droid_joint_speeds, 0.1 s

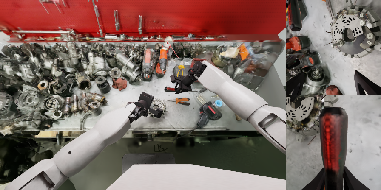R joints -31 -34 54 68 7 -16 71, 541 -159 125, -19 43 -88, 98 3 -19, 26. L joints 4 34 -48 -107 -57 19 44, 442 24 184, 49 -36 -79, -72 33 -60, 72. Torso joints -47. Base. Head 0 66. Camera 160 60 934, 40 0 -92, 0 -100 0

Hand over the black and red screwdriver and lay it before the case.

[-0.26, 0.22, 0.44, -0.47, 0.67, 0.65, -0.33, 0.95, 0.00, -0.11, 0.39, 0.31, 0.97, -0.30, 0.32, 0.11, 0.000, 0.000, 0.000, 0.00, 0.00, 0.00]
